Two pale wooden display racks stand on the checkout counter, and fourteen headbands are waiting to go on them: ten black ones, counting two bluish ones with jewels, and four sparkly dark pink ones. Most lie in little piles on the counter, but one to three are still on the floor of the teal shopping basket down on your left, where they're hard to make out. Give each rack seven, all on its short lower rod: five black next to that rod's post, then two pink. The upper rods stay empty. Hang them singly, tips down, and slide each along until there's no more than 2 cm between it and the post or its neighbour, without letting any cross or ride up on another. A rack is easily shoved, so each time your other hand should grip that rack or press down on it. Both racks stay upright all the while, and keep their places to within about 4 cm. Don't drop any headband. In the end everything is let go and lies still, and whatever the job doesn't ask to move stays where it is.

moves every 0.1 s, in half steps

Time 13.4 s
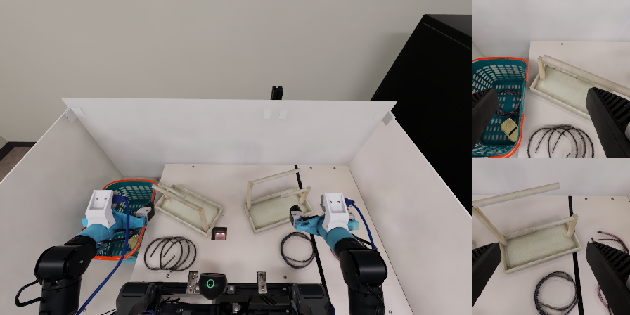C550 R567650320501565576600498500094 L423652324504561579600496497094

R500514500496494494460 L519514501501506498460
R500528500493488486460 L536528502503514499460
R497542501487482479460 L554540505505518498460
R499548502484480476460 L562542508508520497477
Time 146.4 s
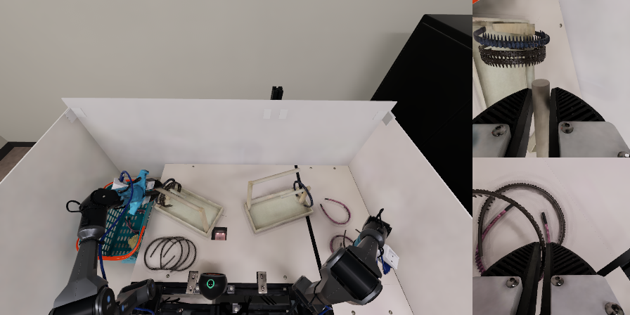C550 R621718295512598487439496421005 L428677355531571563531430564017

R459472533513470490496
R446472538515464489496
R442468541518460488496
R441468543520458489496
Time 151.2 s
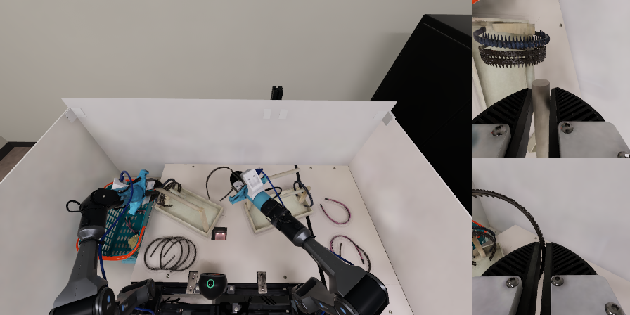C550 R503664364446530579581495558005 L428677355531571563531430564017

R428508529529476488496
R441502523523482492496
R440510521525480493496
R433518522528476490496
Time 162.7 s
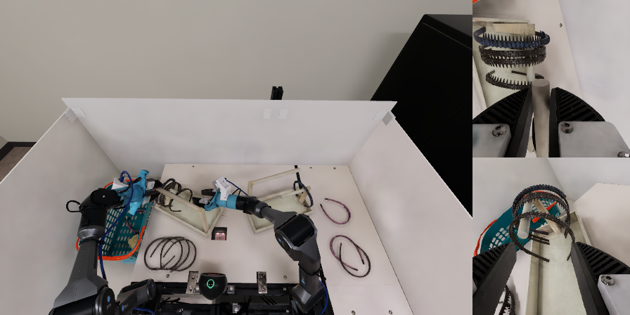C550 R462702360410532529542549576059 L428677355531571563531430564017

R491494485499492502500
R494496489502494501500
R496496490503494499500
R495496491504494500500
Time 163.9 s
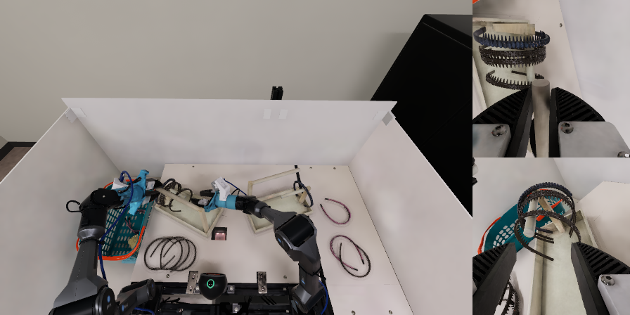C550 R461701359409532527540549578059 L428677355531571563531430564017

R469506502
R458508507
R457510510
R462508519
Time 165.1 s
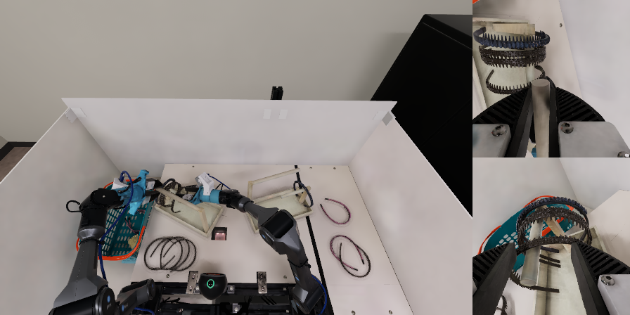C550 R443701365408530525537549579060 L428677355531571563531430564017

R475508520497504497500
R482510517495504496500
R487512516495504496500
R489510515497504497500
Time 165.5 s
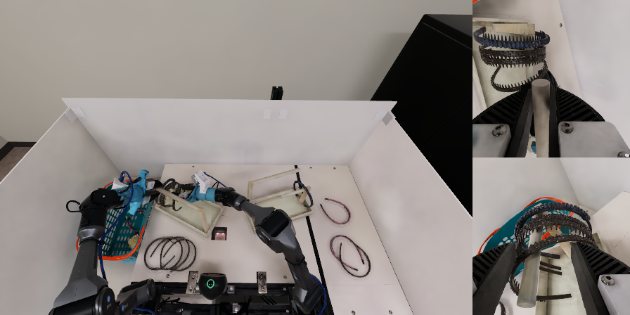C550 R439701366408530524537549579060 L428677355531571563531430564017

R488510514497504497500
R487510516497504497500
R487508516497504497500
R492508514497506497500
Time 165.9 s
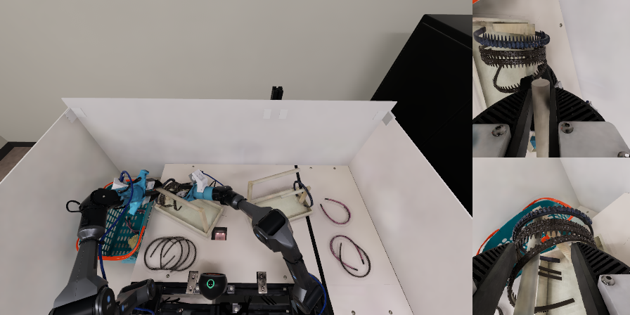C550 R436701368408530524537549579060 L428677355531571563531430564017

R500508511499506497500
R503508510
R503508510
R503508510
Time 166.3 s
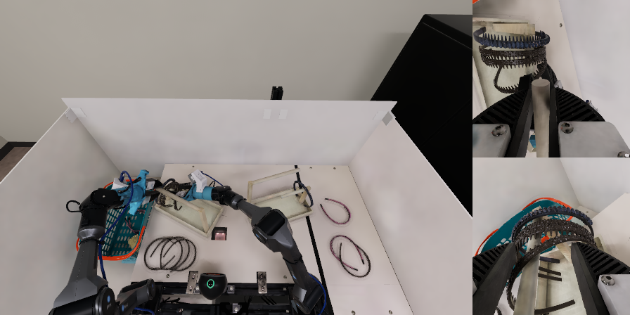C550 R436701368408531524537548579060 L428677355531571563531430564017

R503506510
R503506508
R503504508
R504504506
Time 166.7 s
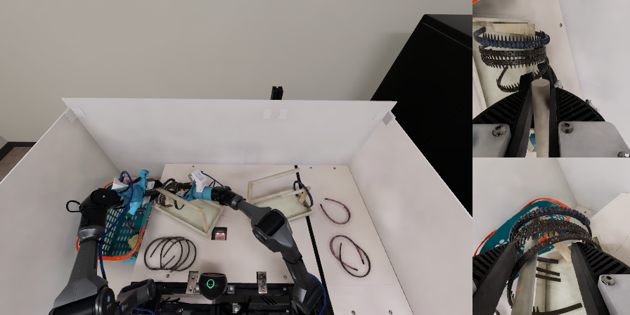C550 R436702368408531526538549578060 L428677355531571563531430564017

R503504503
R503502503
hold
hold
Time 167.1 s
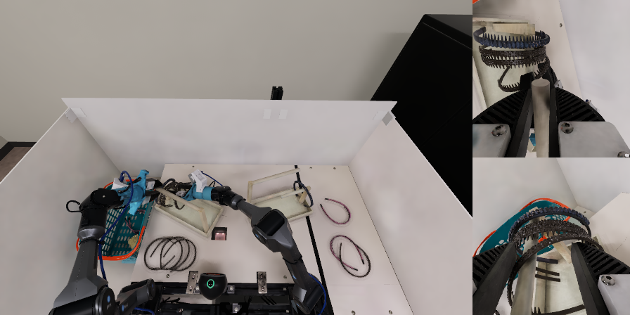C550 R436702368409531526539549578060 L428677355531571563531430564017

hold
R511502494
R522502488
R534502481
R541500478
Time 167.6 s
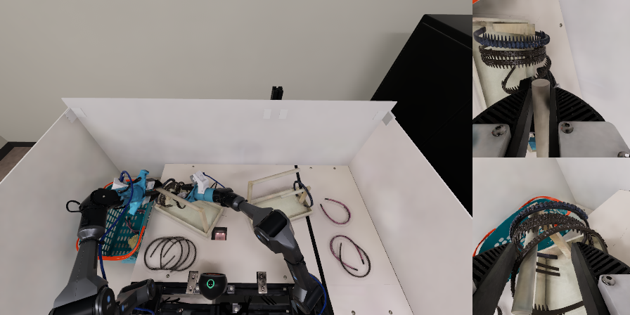C550 R439702367409532526540549578060 L428677355531571563531430564017

R543498479
R542496481
R535492482
R526488489
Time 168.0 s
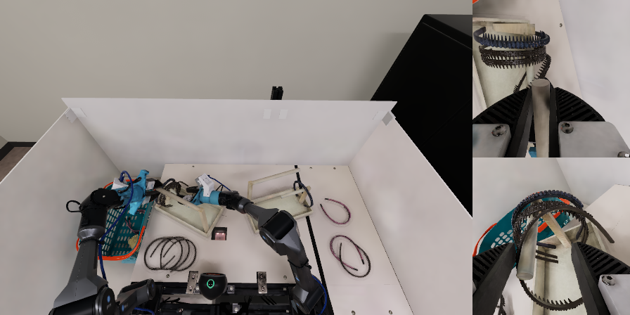C550 R445703364409533526540548578060 L428677355531571563531430564017

R517488490506498500494
R511488489512500496494
R511488489518500492489
R508488490519502490491
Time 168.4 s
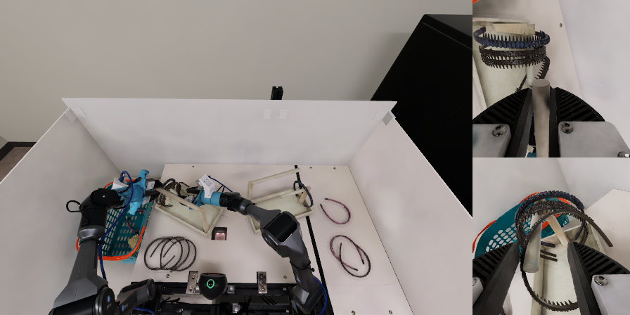C550 R446701362410533528541542581050 L428677355531571563531430564017

R506490490519502490487
R508492490517504490491
R507492492517504490488
R509494493517504490491
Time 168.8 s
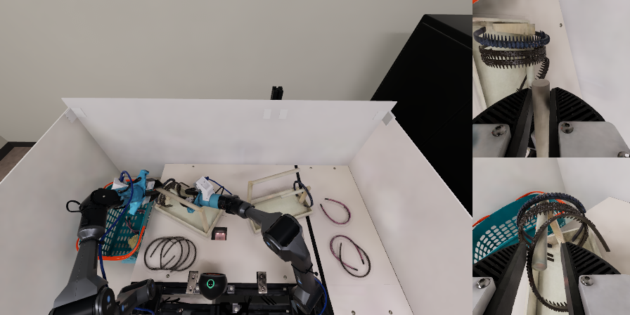C550 R446700361412535532543531585035 L428677355531571563531430564017

R509496495517504490491
R510496496516504492495
R512498498511502494500
R511498500506502496500
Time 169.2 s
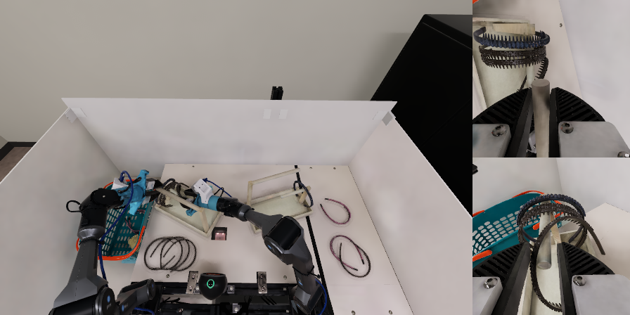C550 R446699360414535536545522587029 L428677355531571563531430564017

R510500502
R510500502
R510500502
R508500501
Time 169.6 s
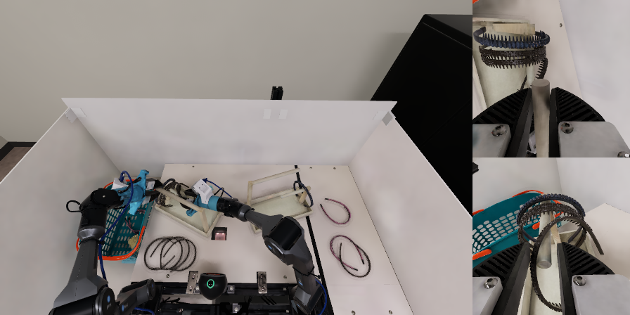C550 R446699359414536536545521587029 L428677355531571563531430564017

R507500503
R505500504
R505500504
R505500504
R503500503
R503500503
R503500503
R503500503
R503500503
R503500503
hold
R501500503500500500508
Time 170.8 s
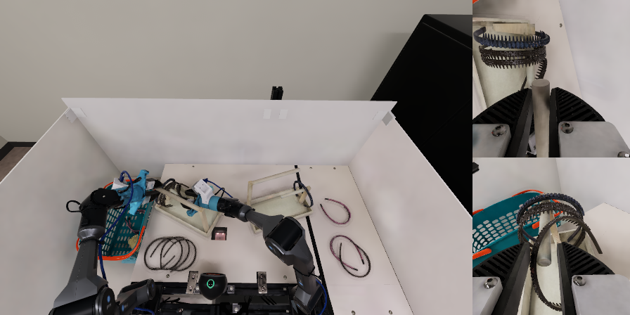C550 R447699359414536536545521587030 L428677355531571563531430564017

R501500503500500500508
hold
R497500497
R497500497
R497500497
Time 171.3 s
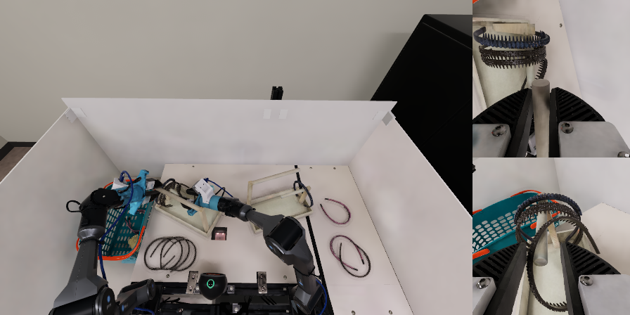C550 R447699360414536537546521586036 L428677355531571563530430564017

R497500497499500502510
R497500497500500500510
R495498496500498500506
R492498493
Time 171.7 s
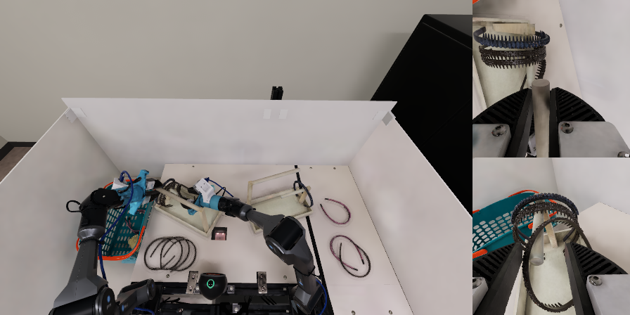C550 R448699361415536538547522586046 L428677355531571563531430564017

R492498493
R492496493
R494496493499498502511
R493496495499498502511
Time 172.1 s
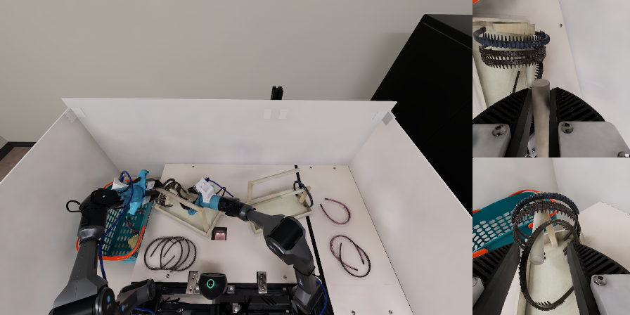C550 R448699361415537537547522586053 L428677355531571563531430564017

R495496496499498502506
R495496496
R496496498
R496496498
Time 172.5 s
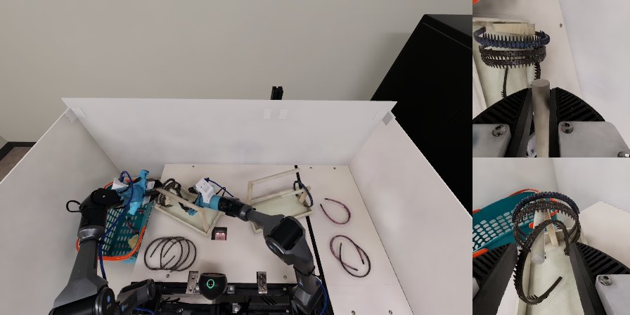C550 R448699361415537537547522586057 L428677355531571563531430564017

R496496498502500501512
R496496498502500501512
R496498498502500501506
hold
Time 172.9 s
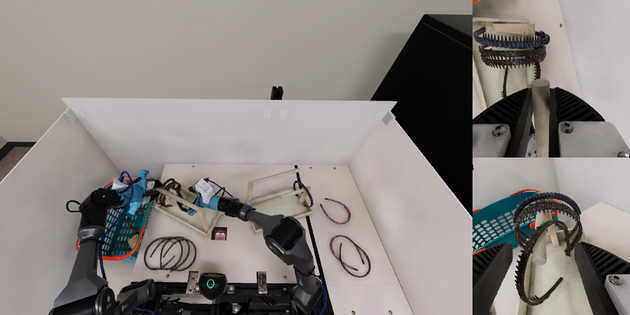C550 R448699360415536537546521586068 L428677355531571563531430564017

hold
hold
R500500500500500500511
R500500500500500500510
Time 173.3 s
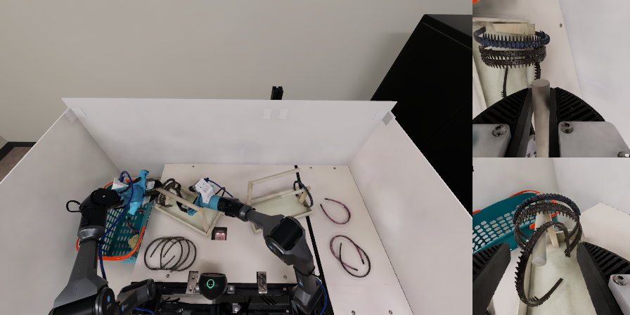C550 R448699360415536537547521586075 L428677355531571563531430564017

R500500500500500500506
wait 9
R505492498
R509484495497498501500
R516478493497500501500
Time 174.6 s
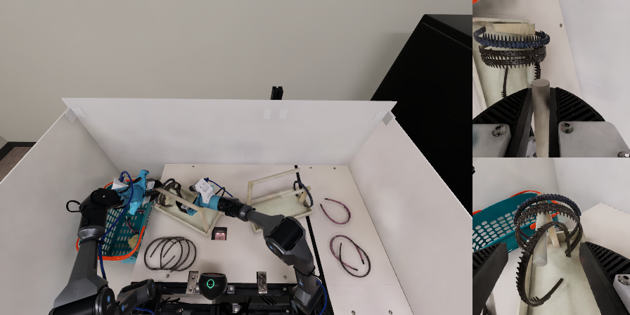C550 R448698360414536537546522586078 L428677355531571563531430564017

R521474491499504502500
R525480493500506500482
R528490496499508497482
R529500499499510497470
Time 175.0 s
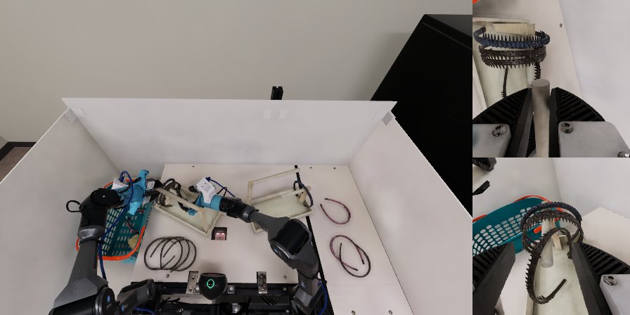C550 R450694358414534538547523585057 L428677355531571563531430564017

R527506502499510497478
R523508503499510497469
R519508501499508497478
R515510500500506496476
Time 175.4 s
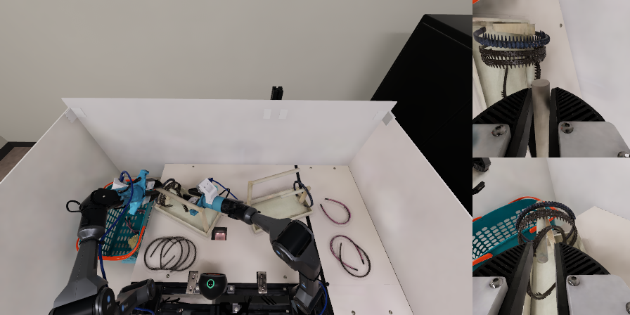C550 R452694359416534541550523584018 L428677355531571563531430564017

R513512499500506496485
R513518499497506497494
R513522499497506497500
R512524498497504497500
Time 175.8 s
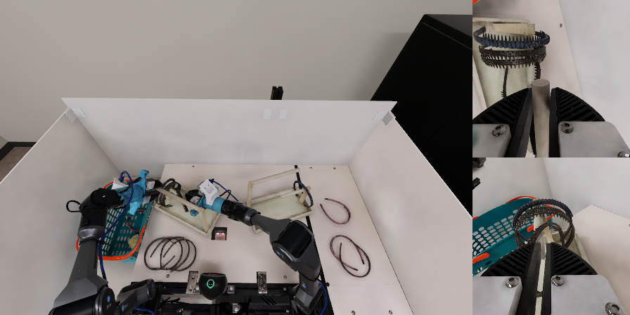C550 R453696359417535543552522582005 L428677355531571563531430564017

R508526497
R506524496
R505528493
R503530493
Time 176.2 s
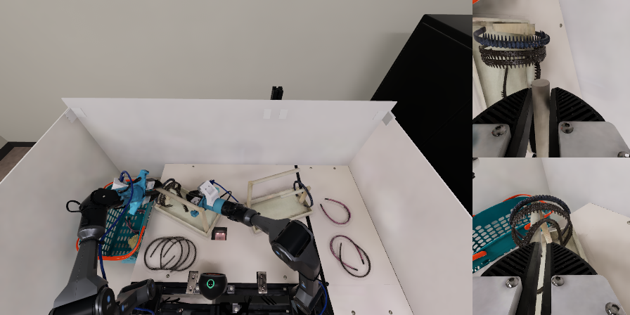C550 R453698359417535544553522582005 L428677355531571563531430564017

R503524493
R504518495
R504514495
R504512495
R504512495
R504514495
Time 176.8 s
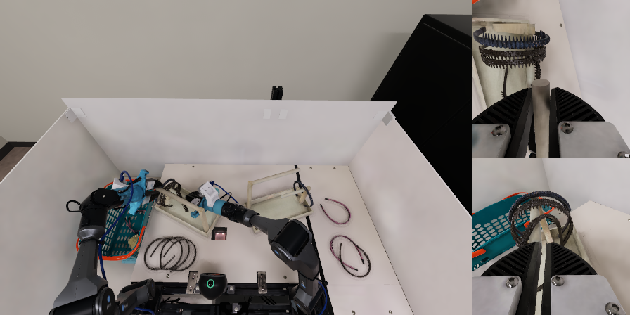C550 R453699359417535544553522582005 L428677355531571563531430564017

R504510495
R503506497
hold
hold
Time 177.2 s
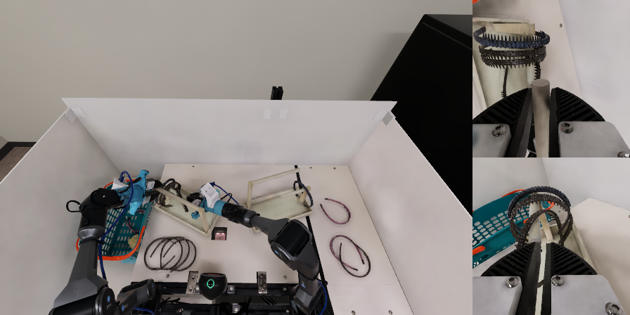C550 R454700358418536544553523582005 L428677355531571563531430564017

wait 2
R497500497502500501507
R494504493502498501507
R492502493500496500514
R492502493500496500511
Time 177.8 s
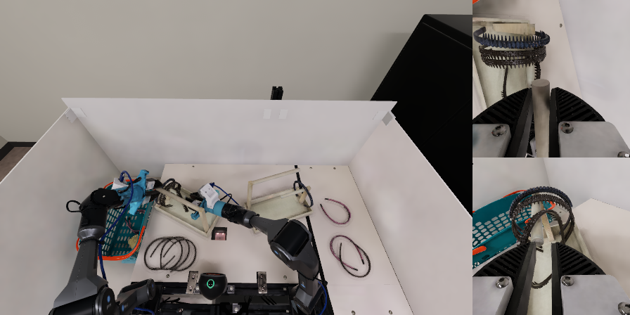C550 R453700357417536543553522582018 L428677355531571563531430564017

R491502494500494500515
R491500494500494500511
R490500498501494498514
R490496503500494500509
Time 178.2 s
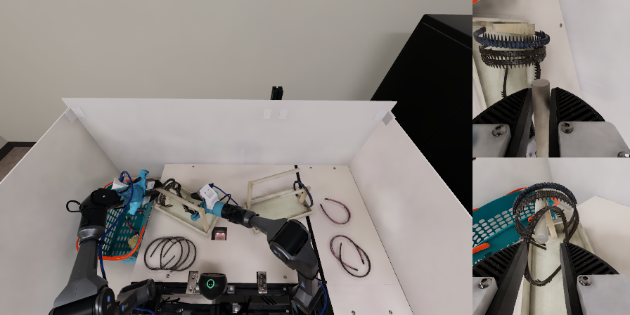C550 R452702356416536541550523583036 L428677355531571563531430564017

R489494506502494501512
R489492506502494501509
R489492511502494501512
R491490511502494501508
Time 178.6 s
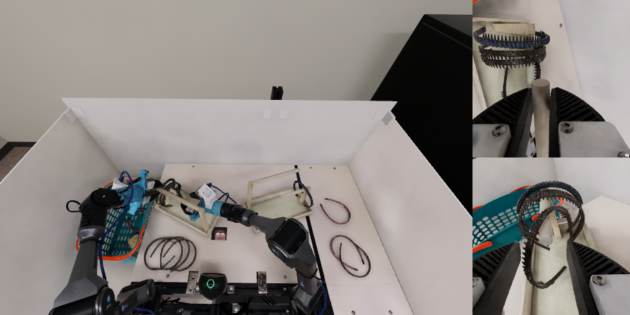C550 R450702356415537537547523585051 L428677355531571563531430564017

R488492513502496501510
R488492513502498501507
R488492513502498501510
R488490513502500501507
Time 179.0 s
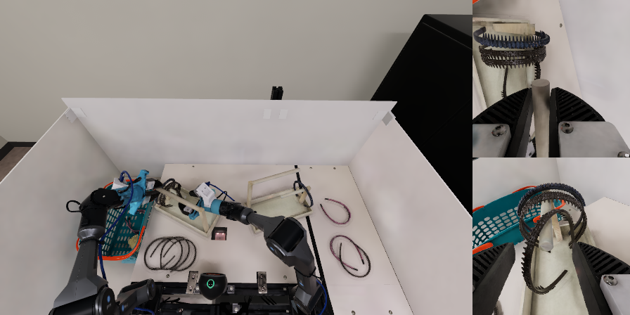C550 R449702357414536536546523586064 L428677355531571563531430564017

R486492514502500501508
R486494514502500501505
R487496516500502500506
R488496514
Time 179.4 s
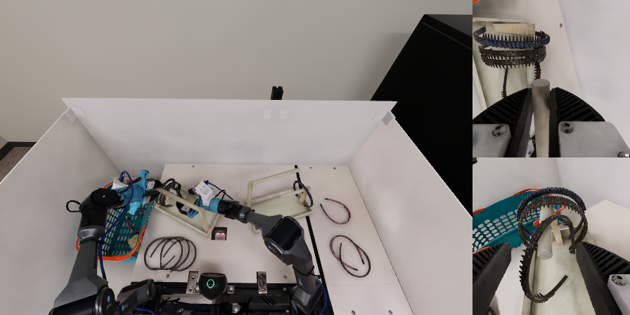C550 R447701358414535536545523586072 L428677355531571563531430564017

R486496514
R487496512
R487498512
R487498512
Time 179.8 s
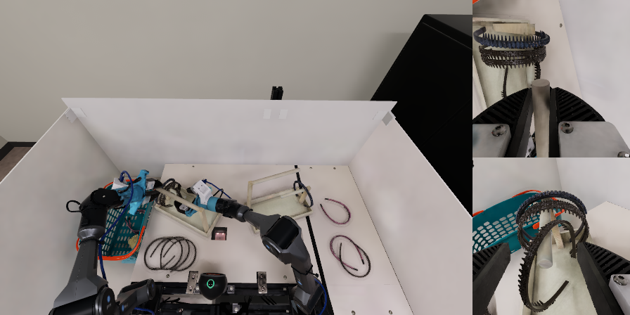C550 R445701360413535536545524586073 L428677355531571563531430564017

R492498510
R495498507
R498498506
R500498506
R499498508
